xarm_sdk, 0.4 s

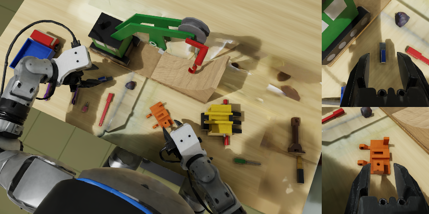R 201 10 41, 48 73 -49, 83 -55 0, 32. L 241 254 54, 47 -51 -72, -74 -68 0, 38. Camera 107 -5 712, 19 9 -98, 43 -90 0
right.set_servo_cartesian([200.7, 9.8, 41.2, 179.9, -61.0, 56.7])
right.set_gripper_position(324)
left.set_servo_cartesian([240.8, 254.0, 53.9, 179.7, -43.8, -47.1])
left.set_gripper_position(385)

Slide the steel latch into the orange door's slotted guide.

right.set_servo_cartesian([200.3, 17.1, 28.2, 180.9, -61.0, 56.0])
right.set_gripper_position(334)
left.set_servo_cartesian([242.2, 250.7, 37.5, 180.1, -43.5, -48.6])
left.set_gripper_position(225)
